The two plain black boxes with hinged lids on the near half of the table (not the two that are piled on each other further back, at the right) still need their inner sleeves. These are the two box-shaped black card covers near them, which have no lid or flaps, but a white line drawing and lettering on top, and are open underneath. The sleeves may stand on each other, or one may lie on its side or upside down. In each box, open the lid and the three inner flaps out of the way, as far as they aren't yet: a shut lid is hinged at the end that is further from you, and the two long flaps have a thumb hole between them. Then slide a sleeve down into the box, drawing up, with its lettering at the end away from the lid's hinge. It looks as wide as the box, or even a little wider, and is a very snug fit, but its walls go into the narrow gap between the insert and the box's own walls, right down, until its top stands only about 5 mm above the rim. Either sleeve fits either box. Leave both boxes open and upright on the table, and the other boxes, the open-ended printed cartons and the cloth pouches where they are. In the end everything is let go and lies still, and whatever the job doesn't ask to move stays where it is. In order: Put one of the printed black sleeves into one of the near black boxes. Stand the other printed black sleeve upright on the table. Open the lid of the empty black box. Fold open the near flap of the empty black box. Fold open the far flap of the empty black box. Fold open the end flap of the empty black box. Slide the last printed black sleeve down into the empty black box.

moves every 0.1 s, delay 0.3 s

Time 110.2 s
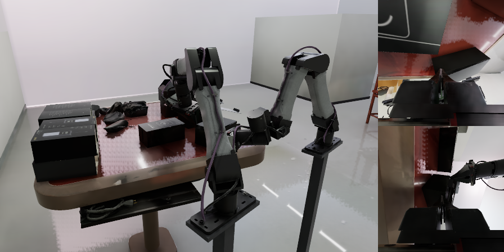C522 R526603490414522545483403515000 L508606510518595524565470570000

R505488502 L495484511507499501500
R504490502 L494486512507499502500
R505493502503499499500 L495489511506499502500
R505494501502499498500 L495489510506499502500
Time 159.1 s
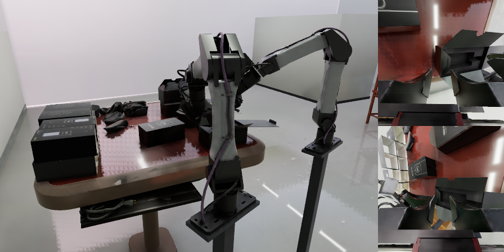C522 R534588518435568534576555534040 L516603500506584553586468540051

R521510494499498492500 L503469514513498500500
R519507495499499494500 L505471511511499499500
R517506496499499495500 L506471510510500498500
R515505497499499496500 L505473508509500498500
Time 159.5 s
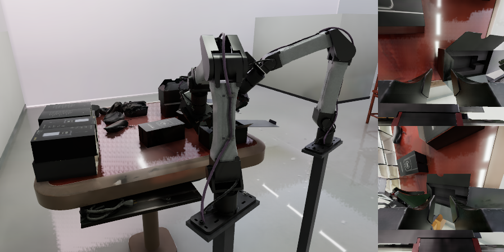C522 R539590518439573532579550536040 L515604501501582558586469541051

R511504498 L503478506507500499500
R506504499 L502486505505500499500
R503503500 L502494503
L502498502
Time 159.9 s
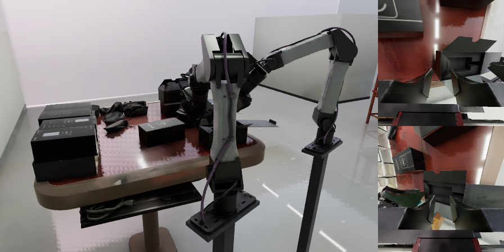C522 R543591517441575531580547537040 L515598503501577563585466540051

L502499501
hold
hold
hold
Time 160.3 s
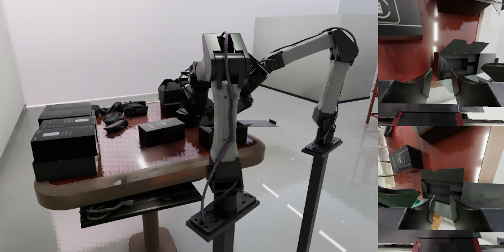C522 R544591517443576531581546537040 L516597504501576565585465540051

hold
R495508503501501501500 L502509505500502500500
R491516506 L504519509500504499500
R488520508501502502500 L504527509499503500500
R485521509501503502500 L504536506497501501500
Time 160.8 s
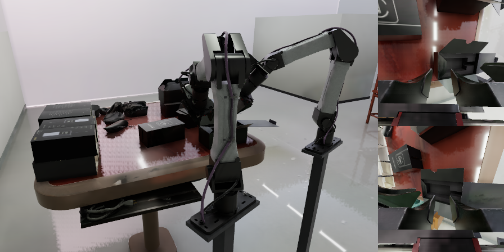C522 R544592517443576531581546537040 L516596504502576565585465539051

R484523508501502502500 L504537501496501501500
R485521508501502502500 L503534498496500501500
R487517508502502502500 L499528498496499501500
R487514506 L499527497496499501500
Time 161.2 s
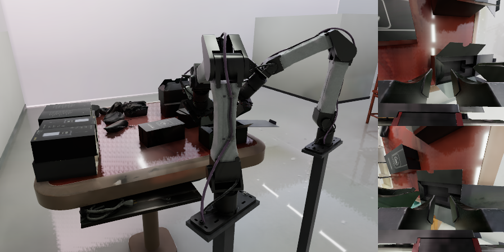C522 R543597518443576531581546536040 L518599508504574567586463535051

R488513505 L499528496496499501500
R490513505 L500529494495499501500
R491514505501501501500 L499527494494498501500
R490513505 L498524494494498501500
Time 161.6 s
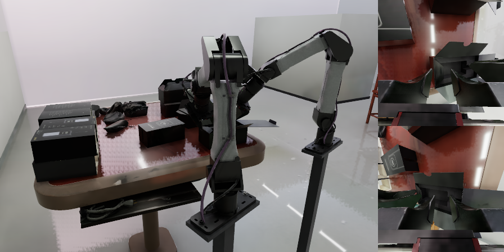C522 R541601519442575532581547536040 L519601509504572569586463534051

R490514505 L497523494494498501500
R491514504 L496523493494498501500
R493512504 L496523493494498501500
R494510504 L497521493494498501500
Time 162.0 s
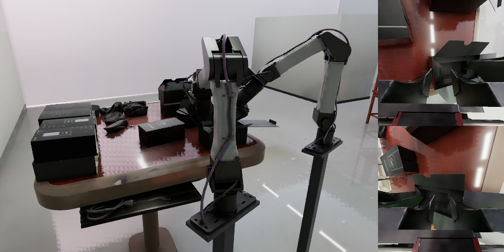C522 R540603519442575532581547536040 L520602509505572569586463534051

R494508503 L497513495496498501500
R494508503 L498505498
R494509503
R496508503
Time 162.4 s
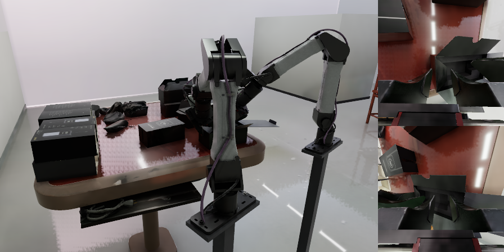C522 R540604520442575532580547536040 L519608507504576565586464536051

R498508502
R501508502500500497500
R502508501500500496500
R503508501500500496500
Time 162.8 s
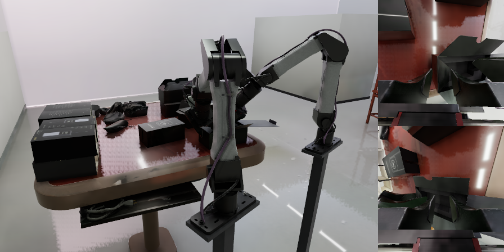C522 R537604520440573532579549536040 L519608507503576565586465537051

R503508501500501496500
R503508501500501496500
R503508501500501496500
R503508501500500496500
R503508501500501496500
R503508501500501496500
R503508501500501496500 L495498497501500499500
R503508501500501496500 L491496494
R503508501500501496500 L488496492
R503508501500501496500 L488494493501501499500
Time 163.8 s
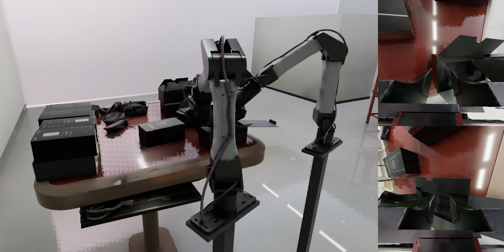C522 R537604520440573532579549536040 L519609507503576565586465537051

R503508501500501496500 L489484498
R503508501500501496500 L489477500503501501500
R504508501500501496500 L489473499
R505508501499501495500 L488469499
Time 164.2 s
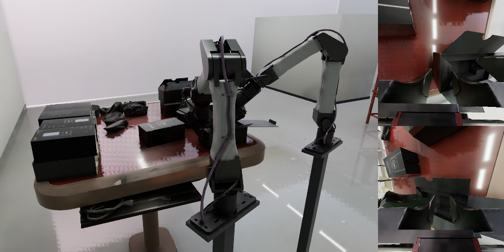C522 R537604520439573532579550536040 L518610505504577564585464538052

R505508501499501495500 L486467498
R505508501499501495500 L484468497
R506508500500500495500 L483470496
R506508500500500495500 L483472495
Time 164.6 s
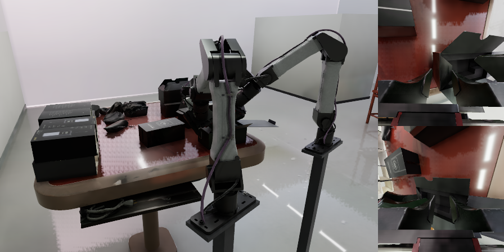C522 R536604520439572533579550536040 L517608505505577564585463538052

R507508500499501496500 L482476494
R507508500499501495500 L482481494
R507508500500500495500 L483485494
R507508500500500496500 L483487494
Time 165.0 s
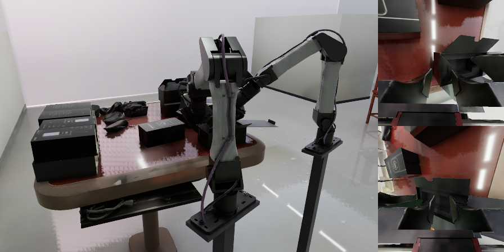C522 R536604520439572533579550536040 L515604504505576565585463537052

R507508500500500496500 L482489493499500503500
R507508500500500496500 L481490492499500504500
R507508500500500496500 L482491492499499504500
R506507500500500496500 L485491493499499504500
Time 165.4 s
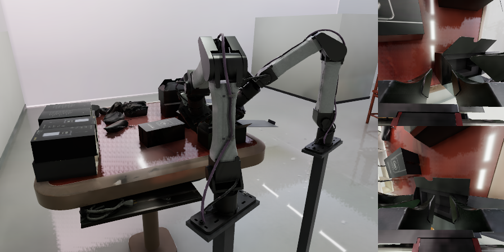C522 R536604520439573532579550536040 L514603504507575566585461536052

R506507500500500496500 L489490494499500503500
R505506500500500497500 L491490495
R505506500500500497500 L492489496
R505506500500500497500 L492489496
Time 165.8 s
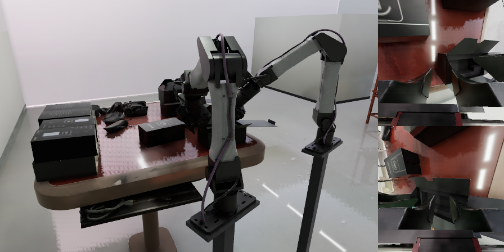C522 R536604520439573532579550536040 L511603503505575565585462537052

R505506500500500497500 L493488498
R505506500500500497500 L495488500
R505506500500500497500 L497489502
R505506500500500497500 L499494502
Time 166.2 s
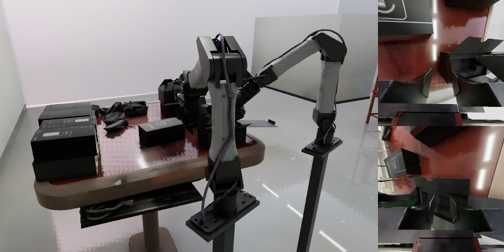C522 R536604520439573532579550536040 L510604501504577563586464538052

R505506500500500497500 L501498502
R505506500500500497500
R505506500500500497500
R505506500500500497500
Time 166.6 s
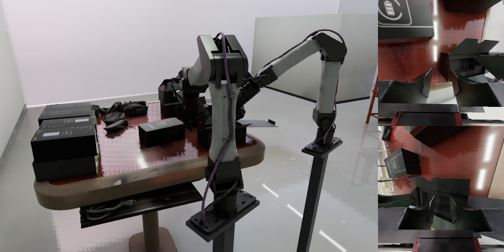C522 R536604520439573532579550536040 L509601502503576565586465537052

R505506500500500497500
R505506500500500497500
R505506500500500497500
R505506500500500497500
R504495500500501498460 L503490501500499500460
R503485500501501499460 L505479500499499501460
R501474498501500500480 L506469496499499501463
R498459497502500503500 L510464490498500500487
R500448496502500504500 L509462486499501498500
